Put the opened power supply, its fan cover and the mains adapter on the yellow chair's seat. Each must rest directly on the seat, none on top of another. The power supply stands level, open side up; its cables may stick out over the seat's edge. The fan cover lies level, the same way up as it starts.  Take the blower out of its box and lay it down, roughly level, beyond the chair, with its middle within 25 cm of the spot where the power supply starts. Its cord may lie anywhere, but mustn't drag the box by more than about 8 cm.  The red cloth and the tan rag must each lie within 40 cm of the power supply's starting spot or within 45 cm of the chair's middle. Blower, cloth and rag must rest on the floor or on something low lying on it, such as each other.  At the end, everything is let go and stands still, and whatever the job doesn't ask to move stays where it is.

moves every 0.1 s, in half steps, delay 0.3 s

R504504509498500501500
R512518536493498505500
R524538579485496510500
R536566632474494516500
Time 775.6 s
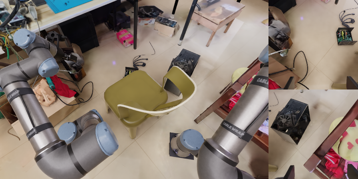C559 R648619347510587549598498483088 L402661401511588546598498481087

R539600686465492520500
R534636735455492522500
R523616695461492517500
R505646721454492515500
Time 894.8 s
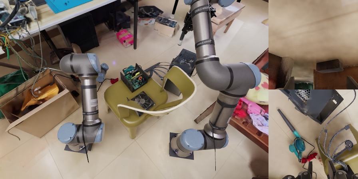C559 R584649450471596497512500401030 L371795442423559476530501405087

L481514479496498506500
L491510488
L496506491
L498504494
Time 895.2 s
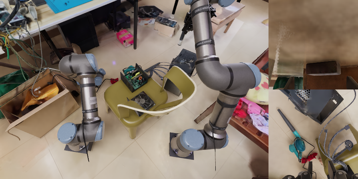C559 R584649450471596497512500401030 L361801434419551469536500407087

L501502497
hold
hold
hold
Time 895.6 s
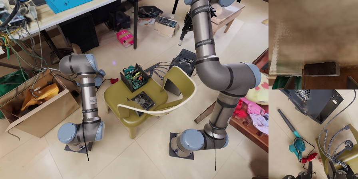C559 R584649450471596497512500401030 L360802433419549469536500407087

hold
L492504497501492497500
L483508494501486497500
L476510492503480497500
L476508492502480499500
L475510490502480499500
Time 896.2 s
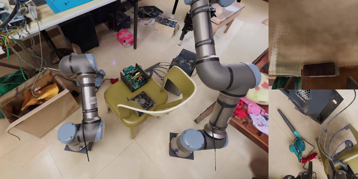C559 R584649450471596497512500401030 L360803432419549468536499407087

L475510490502480499500
L475510490501480497500
L476510492501482497500
L477510492501484497500
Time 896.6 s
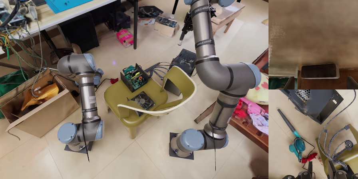C559 R584649450471596497512500401030 L358804431422550462544500410087

L480508493502488499500
L482508492502490499500
L484508491500492500500
L484508491
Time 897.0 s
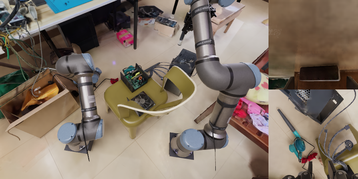C559 R584649450471596497512500401030 L355805430426551457550500414087

L486506492
L486506492
L489506494
L489504494502498499500
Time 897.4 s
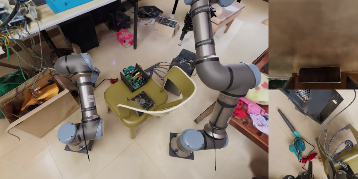C559 R584649450471596497512500401030 L353806429427552454553500415087

L489504494
L489504494
L489504494
L492504495
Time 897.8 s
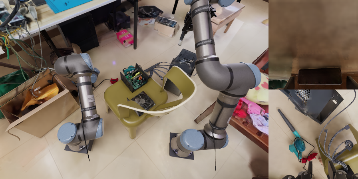C559 R584649450471596497512500401030 L352806429428552454554500416087

L492504495500498500500
L492504495
L491504493
L491504493
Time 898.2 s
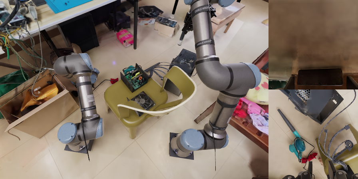C559 R584649450471596497512500401030 L351807428428552454554500416087

L491504493500496500500
L491504493
L492504495
L494502496
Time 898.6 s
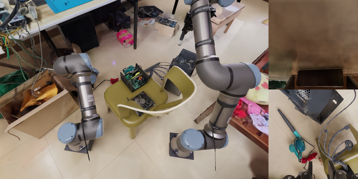C559 R584649450471596497512500401030 L350807427428552453555500416087

L495502498
L496502500
hold
hold
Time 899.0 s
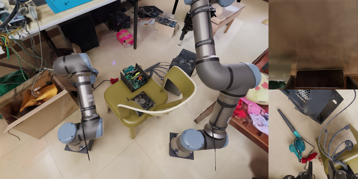C559 R584649450471596497512500401030 L350807427429552453556500417087

hold
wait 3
L502498499500500500460
L502498499500500500460
L502498499500500500460
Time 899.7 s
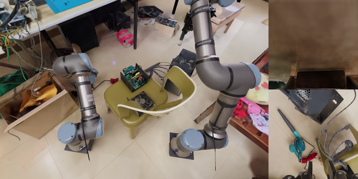C559 R584649450471596497512500401030 L349808427429552452556500417087

hold
L502498499500500500460
L502498499500500500460
L501500502500500500460
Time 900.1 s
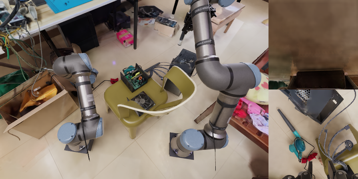C559 R584649450471596497512500401030 L349808427429552452556500417079

L501500502
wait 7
L527494515504506499490
L598476550513518495490
L696454588524532489490
L683456580522530490490
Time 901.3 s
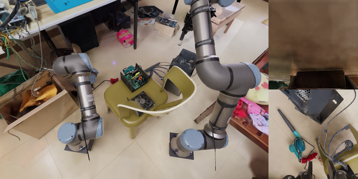C559 R584649450471596497512500401030 L350808427429552452556500417079

L749442591528538483490
L693454563520530486490
L726448559523534483490
L703452544520530484490
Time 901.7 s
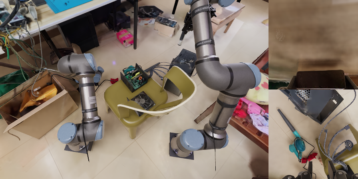C559 R584649450471596497512500401030 L366804435427557463548505412079

L655464530515524488490
L603476518510516492490
L559486508507510495490
L529492502
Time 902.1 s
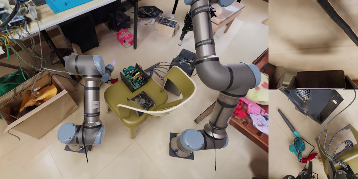C559 R584649450471596497512500401030 L391798443427565479536510407079

L513496501
L506498500
hold
L496500500
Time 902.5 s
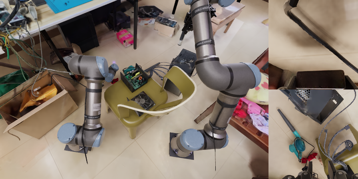C559 R584649450471596497512500401030 L401796444428567485531513406079

L495502498
L494502500
L496502500
L496500500
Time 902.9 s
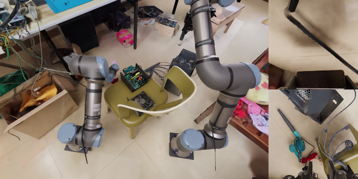C559 R584649450471596497512500401030 L402796444428568486531513406079

hold
hold
hold
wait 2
L501498497499496498490
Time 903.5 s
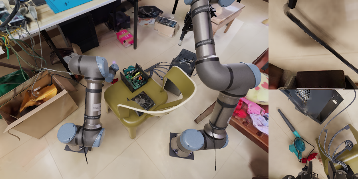C559 R584649450471596497512500401030 L401795444428567485531513406079

L502486489502488493490
L504466473503474486490
L508438454508456477490
L517408432510436470490
L529378403512416463490
L545348378511396462490
L565318355508380460490
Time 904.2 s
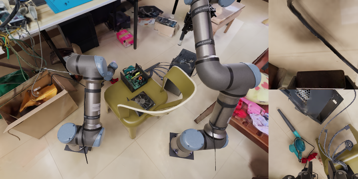C559 R584649450471596497512500401030 L402792442433571480540512409079

L584288335504366460490
L573328367501392470490
L589310359496386472490
L604294353488378475490
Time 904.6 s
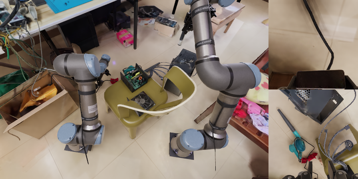C559 R584649450471596497512500401030 L406776428457581461574507433079

L586334384488402481490
L604310374484392480490
L616296372478386481490
L594336400481408484490
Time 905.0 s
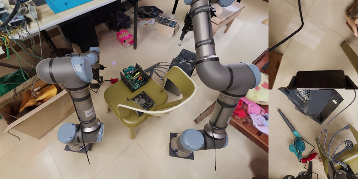C559 R584649450471596497512500401030 L416753411491584447597496476079

L606322397475402484490
L610318402470402484490
L614314405466400483490
L610322413464404484490
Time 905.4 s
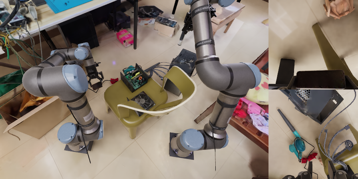C559 R584649450471596497512500401030 L428731397521580443597488520079

L595348429468418484490
L571386449474438488490
L545426468484460491490
L527458481490476495490
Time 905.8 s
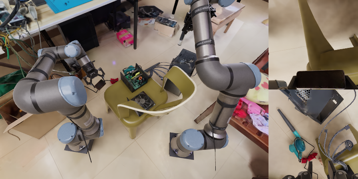C559 R584649450471596497512500401030 L441710386549570448580487558079

L515478490495488498490
L509490495497494499490
L504496499
L502498499
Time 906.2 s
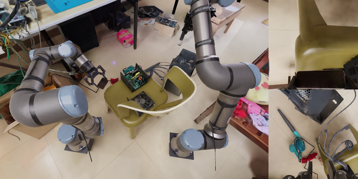C559 R584649450471596497512500401030 L448699381561564453566490574079

hold
hold
L550534490492496497490
L640592457473490491490
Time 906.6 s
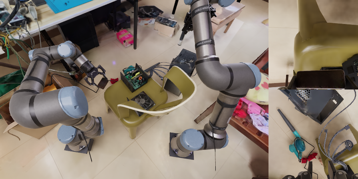C559 R584649450471596497512500401030 L448698381562563454565491575079

L682620432463488488490
L662606436467490491490
L616576449476494494490
L566544466486498497490
L532522483493500498490
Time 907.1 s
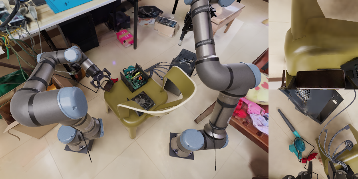C559 R584649450471596497512500401030 L460706378566558452562495578079

L516512492
L507506495
L502504499
hold
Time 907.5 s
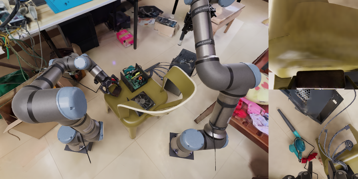C559 R584649450471596497512500401030 L471712373568552449560500580079

hold
hold
hold
hold
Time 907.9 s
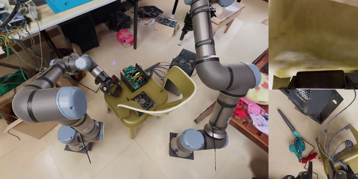C559 R584649450471596497512500401030 L472713372568552448560500580079

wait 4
L496498500500500500514
L496498500500500500508
L496498500500500500508
L496498500500500500508
L496498501500500500508
L496498501
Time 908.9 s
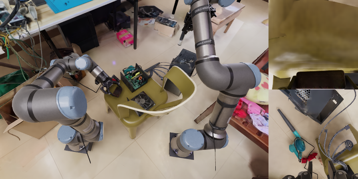C559 R584649450471596497512500401030 L472713372568552448560500580079

L496498501
L497498503
hold
hold
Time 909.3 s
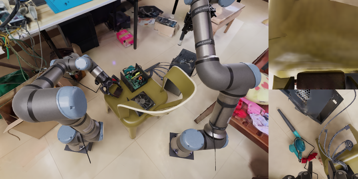C559 R584649450471596497512500401030 L472713372568551448560500580087

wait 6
L495488504
L483454517
L467408532
L451366540
L445346540
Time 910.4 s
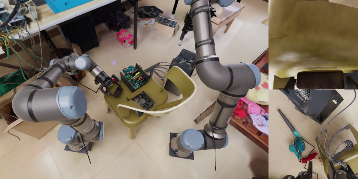C559 R584649450471596497512500401030 L471713373568552448560500580087

L449360530
L464398518
L478436509
L489466504
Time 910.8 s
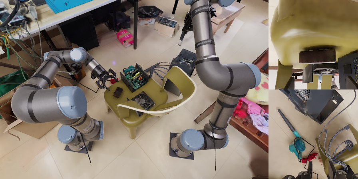C559 R584649450471596497512500401030 L467699377568552448560500580087

L494482502
L496492501
L498496501
hold
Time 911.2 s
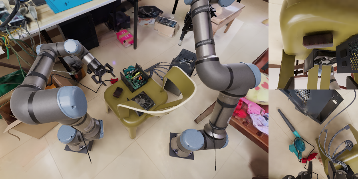C559 R584649450471596497512500401030 L463690379568552448560500580087

hold
hold
hold
hold
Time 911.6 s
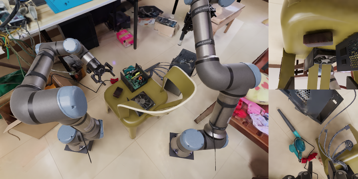C559 R584649450471596497512500401030 L463689379568552448560500580087

hold
hold
hold
hold
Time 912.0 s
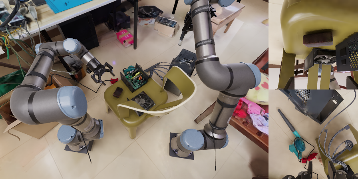C559 R584649450471596497512500401030 L463689379568552448560500580087

hold
hold
hold
hold
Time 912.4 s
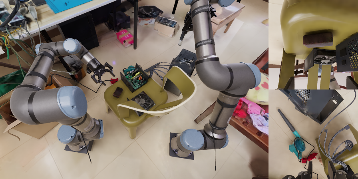C559 R584649450471596497512500401030 L463689379568552448560500580087

hold
